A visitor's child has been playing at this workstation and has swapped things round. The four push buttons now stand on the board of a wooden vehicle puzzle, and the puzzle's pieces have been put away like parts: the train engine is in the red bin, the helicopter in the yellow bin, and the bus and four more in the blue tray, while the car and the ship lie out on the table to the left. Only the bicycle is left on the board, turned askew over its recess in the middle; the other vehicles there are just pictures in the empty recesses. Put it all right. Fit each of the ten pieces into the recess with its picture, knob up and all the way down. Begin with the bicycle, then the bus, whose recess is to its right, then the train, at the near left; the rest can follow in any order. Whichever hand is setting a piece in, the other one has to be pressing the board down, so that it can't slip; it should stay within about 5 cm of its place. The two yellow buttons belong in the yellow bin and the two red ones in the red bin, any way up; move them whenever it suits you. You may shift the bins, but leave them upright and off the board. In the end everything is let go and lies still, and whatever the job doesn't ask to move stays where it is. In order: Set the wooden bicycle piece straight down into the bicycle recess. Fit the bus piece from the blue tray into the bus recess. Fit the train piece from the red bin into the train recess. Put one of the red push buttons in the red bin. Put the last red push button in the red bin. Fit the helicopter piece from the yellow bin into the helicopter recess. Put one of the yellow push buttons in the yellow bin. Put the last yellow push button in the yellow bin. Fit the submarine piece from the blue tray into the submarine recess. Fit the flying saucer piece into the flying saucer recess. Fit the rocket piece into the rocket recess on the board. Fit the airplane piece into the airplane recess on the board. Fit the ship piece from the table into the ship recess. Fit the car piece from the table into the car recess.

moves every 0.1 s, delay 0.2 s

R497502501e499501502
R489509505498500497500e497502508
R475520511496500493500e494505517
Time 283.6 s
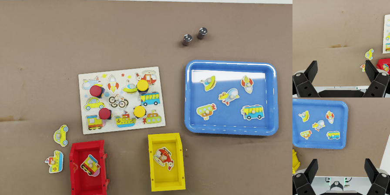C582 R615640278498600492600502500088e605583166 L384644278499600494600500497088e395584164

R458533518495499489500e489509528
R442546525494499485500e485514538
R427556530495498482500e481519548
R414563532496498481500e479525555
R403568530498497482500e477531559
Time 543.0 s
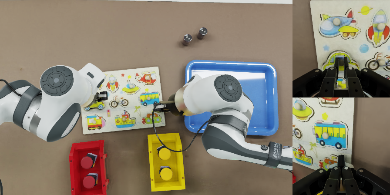C582 R515718268457590494590543509002e640633211 L456715275500600500599500510012e408592182

R500514501 L500498499
R500514501 L500498499
R500514501 L499498499
R500514501 L499498500
R500514501 L499498500
R500514501 L499498499
R500514501 L500498499
R500514501 L500498499
R500514501
R500514501
R500514501
R500514501
R500514501
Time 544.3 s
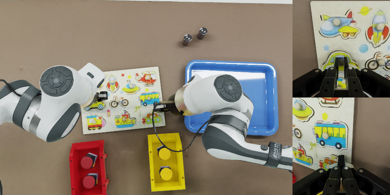C582 R515718268457590494590543509002e640633211 L456715275500600500599500510012e408592182

R500514501
R500514501
R500514501
R500514501
R500514501
R500514501
R500514501
R500514501
R500514501 L500502500
R500514501 L499504500
R500514501 L499505500
R500514501 L499507500
R500514501 L500506501
R500514501 L500505502
R500514501 L501504503
R500514501 L501503504
R500514501 L501503504
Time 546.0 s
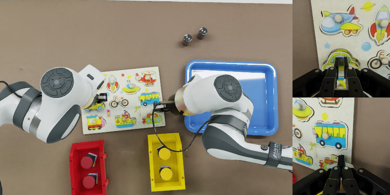C582 R515718268457590494590543509002e640633211 L455716274500600500599500510012e408592182

R500514501 L501503503
R500514501 L501503502
R500514501 L501503502
R500514501 L501503502
R500514501 L501502502
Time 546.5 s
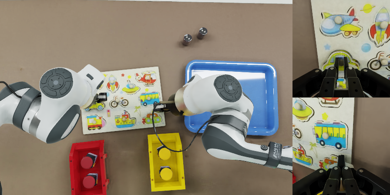C582 R515718268457590494590543509002e640633211 L455716274500600501599500510012e408592182

R500514501 L501502502
R500514501 L501501502
R500514501 L501500502
R500514501 L501499502
R500514501 L501499502
R500514501 L501499502
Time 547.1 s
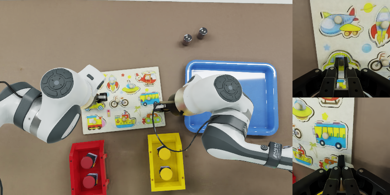C582 R515718268457590494590543509002e640633211 L455717274500600500599500510012e408593182

R500514501
R500514501
R500514501
R500514501
R500514501
R500514501
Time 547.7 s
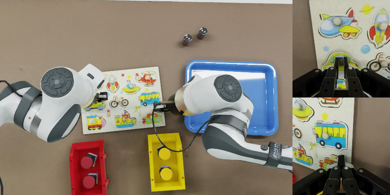C582 R515718268457590494590543509002e640633211 L456717275500600501599500510012e408593183

R500514501 L499501499
R500514501 L499502499
R500514501 L499503499
R500514501 L499503499
R500514501 L500505499
R500514501 L500506500
R500514501 L500505500
R500514501 L500503500
R500514501 L500503500
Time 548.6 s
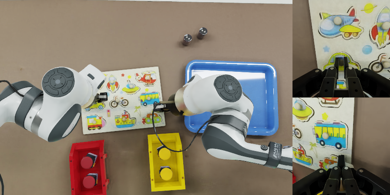C582 R515718268457590494590543509002e640633211 L455718275500600500600500510012e408593183

R500514501 L500503500
R500514501 L500503500
R500514501 L500503500
R500514501 L500503500
R500514501 L500503500
R500514501 L500503500
R500514501 L500503500
R500514501 L500503499
R500514501 L500503499
R500514501 L500502499500500500516
R500514501 L500501499500500500516
R500514501 L500500499500500500516
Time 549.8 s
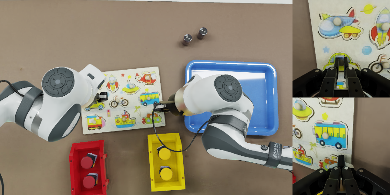C582 R515718268457590494590543509002e640633211 L456718275500600500600500510012e408593184

R500514501 L500498499500500500506
R500514501 L500486499
R500514501 L500476499
R500514501 L500461498500500500520
R500514501 L499447497499500500520
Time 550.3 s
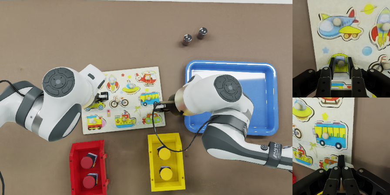C582 R515718268457590494590543509002e640633211 L456718275500600501600500510028e408593184

R500514501 L499441494499500500518
R500508501 L494437490499500500517
R500501501 L489438486498500499512
R500499501 L489447485498501498511
R500489501 L479455483498501498500
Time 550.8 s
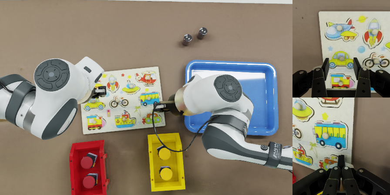C582 R515718268457590494590543509002e640632211 L455704278498600502599501511060e407590178

R500479501502500498499 L471461482498501498500
R501465500502500494533 L465469480498501498500
R504456500502500491533 L464474478498501498500
R506455499501501489532 L467478476498501498500
R512455499502501487540 L469479475498501498500
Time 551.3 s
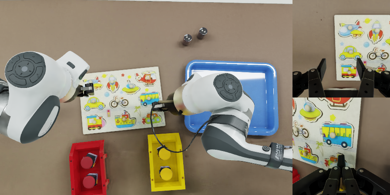C582 R514712268458591494590542510009e640631210 L447693277498600502599502511060e405587171

R518456499502501486533 L469479475498501498500
R519462499502501487526 L472480476498501497500
R527466499501501487516 L468478475498501497500
R535471499501502487500 L464477474498501497500
R544476499501502487500 L460476472499501497500
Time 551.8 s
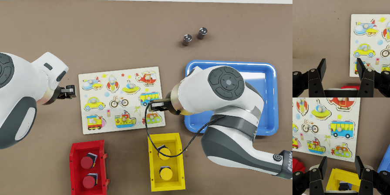C582 R516696268470595496595530512059e636621207 L435690275498600501599502511060e403585165

R550480498501502488500 L458475472
R553482497501501488500 L464477472
R552484496501500488500 L472479473499501497500
R541490495501499491500 L484483476499501497500
R536492494501499492500 L494487479499501497500
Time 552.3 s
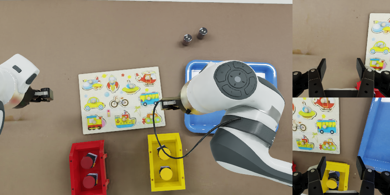C582 R530686269485599498598515510061e637613201 L418684271498600501599502511060e400583158

R533494493501499492500 L500490481498502497500
R532495492500499492500 L503491483498502497500
R530496492500498493500 L503491484498502497500
R525497493500498494500 L503491485499501497500
R523498493501498495500 L503491485499501497500
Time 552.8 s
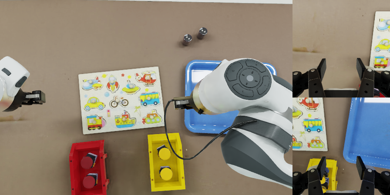C582 R538683268492600499599508509061e638610197 L416683270498600501599502511060e400583155

R521499493501499496500 L502491486
R522499493500499496500 L500493489
R523499494500499495500 L500496493
R522499494500499495500 L501499497
R519499494500499496500 L501502500
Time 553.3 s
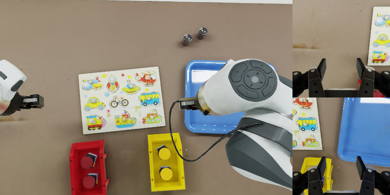C582 R543681268496600499599504509061e639608195 L416680266500600500599500510060e400582152

R516499495501498497500 L501503502
R515500495500498497500 L501502503
R514501494500498497500 L501502504
R513502494 L501501504
R512502495 L501501504
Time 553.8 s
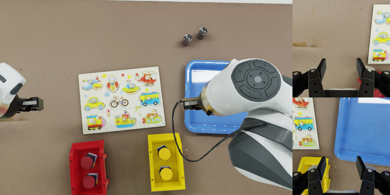C582 R545680268498600499599502510061e640608194 L416681265500600500599500510060e400582150

R512502495 L501501504
R511501495 L501501504
R508501497 L501501504
R504500498 L501501504
L501501504
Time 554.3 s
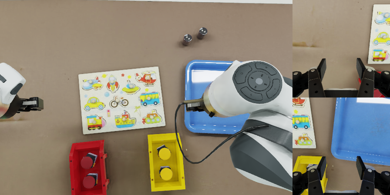C582 R548681267500600499599500511061e640607192 L416681265500600500599500510060e400582151

R498500500 L501501504
R498500501 L501501503
R498500501 L500500502
R498500501
R498500501
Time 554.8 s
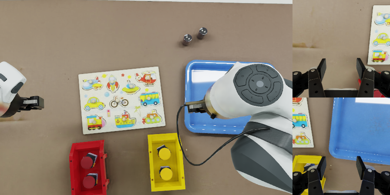C582 R548681266501600499599499511061e640606191 L417681266500600500599500510060e400582151

R498500501
R498500501
R498500501
R498500501
R498500501
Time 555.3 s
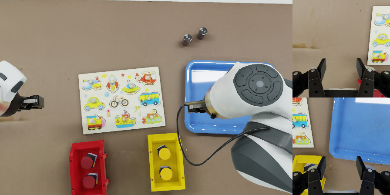C582 R548681266501600499599499511061e640606191 L417681266500600500599500510060e400582152

R498500501
R498500501
hold
hold
hold
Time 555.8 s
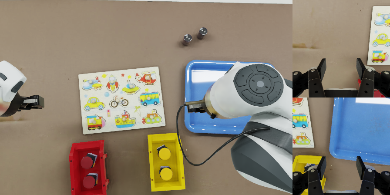C582 R548681266500600500599500511061e640606191 L417681266500600500599500510060e400582152

hold
hold
hold
hold
hold
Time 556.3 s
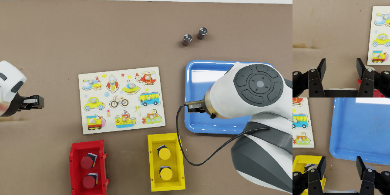C582 R548681266500600500599500511061e640606191 L417681266500600500599500510060e400582152

done
